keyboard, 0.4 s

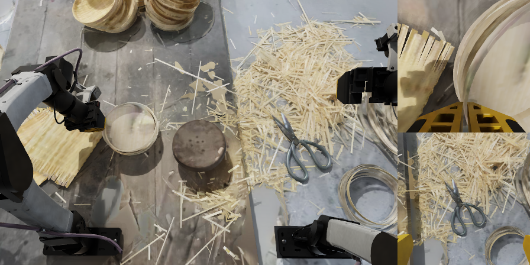R 337 480 301, -1 87 49, 100 1 0, 94. L -306 727 335, 31 95 -4, 95 -30 8, 2. Camera 801, -2 92 40, 100 2 0

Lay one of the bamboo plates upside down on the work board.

L> r15 w2 i1 x2
